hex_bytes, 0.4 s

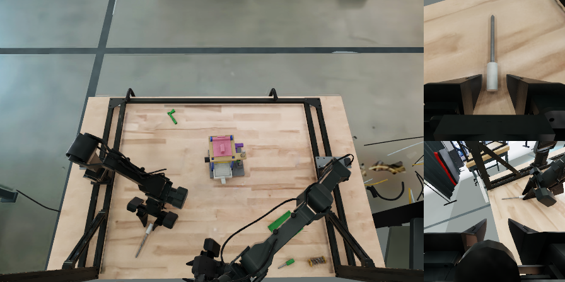R -66 879 -42, -83 55 1, 19 27 94, 39. L -230 1014 105, -26 74 -62, -93 0 38, 32. Camera 1027, 1 91 42, 100 -1 0

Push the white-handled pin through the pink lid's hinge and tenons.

8008008008008008008287FB8008017F1807811FFF
